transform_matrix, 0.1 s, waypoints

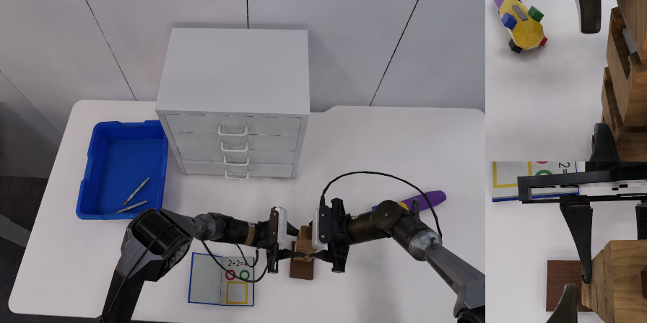R 237 -129 157, 4 56 -83, 100 -9 -1, 70. L 243 -100 87, -6 -91 -41, -100 7 -1, 46. Camera 1 7 1014, 46 4 -89, 2 -100 -4
right matrix: 0.075 0.996 0.043 0.237 0.826 -0.087 0.557 -0.129 0.558 -0.006 -0.830 0.157; gripper: 0.070
left matrix: -0.038 -0.998 -0.059 0.243 -0.410 0.069 -0.910 -0.100 0.911 -0.011 -0.411 0.087; gripper: 0.046

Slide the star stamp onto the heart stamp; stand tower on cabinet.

right matrix: 0.137 0.987 0.085 0.246 0.834 -0.161 0.528 -0.150 0.535 -0.001 -0.845 0.172; gripper: 0.071
left matrix: 0.033 -0.999 0.001 0.251 -0.372 -0.013 -0.928 -0.095 0.928 0.030 -0.372 0.130; gripper: 0.000
